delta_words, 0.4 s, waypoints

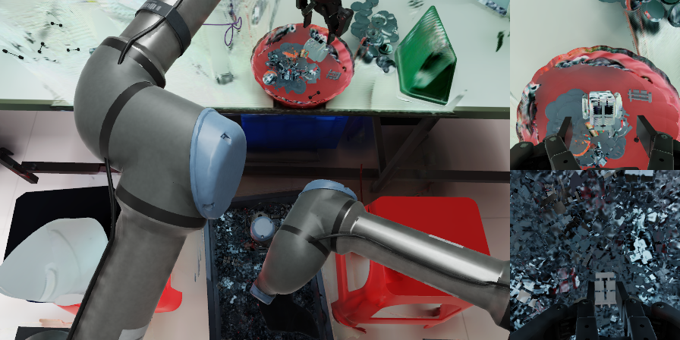R 9 1406 307, 0 100 0, 100 0 9, 24. L 142 633 650, 3 100 4, 70 1 -71, 68. Camera 1463, -1 91 42, 100 1 0

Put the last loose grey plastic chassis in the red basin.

R right 0 tipaway 0 close 23 L up 13 tipaway 0 open 1
